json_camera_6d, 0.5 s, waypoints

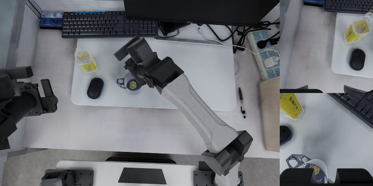R 3 -63 691, -34 -18 92, 73 -67 14, 5. L -317 30 595, -5 -37 93, 100 -8 2, 74. Camera 807, 0 -20 -98
{"right": {"position": [0.003, -0.063, 0.691], "rotation": [-0.591, -0.722, -0.361, 0.731, -0.668, 0.139], "gripper": 0.005}, "left": {"position": [-0.317, 0.030, 0.595], "rotation": [-0.071, -0.925, -0.372, 0.996, -0.085, 0.020], "gripper": 0.074}}

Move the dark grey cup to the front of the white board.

{"right": {"position": [0.004, -0.063, 0.689], "rotation": [-0.590, -0.721, -0.362, 0.731, -0.668, 0.139], "gripper": 0.045}, "left": {"position": [-0.306, 0.016, 0.595], "rotation": [-0.045, -0.916, -0.399, 0.998, -0.057, 0.018], "gripper": 0.074}}
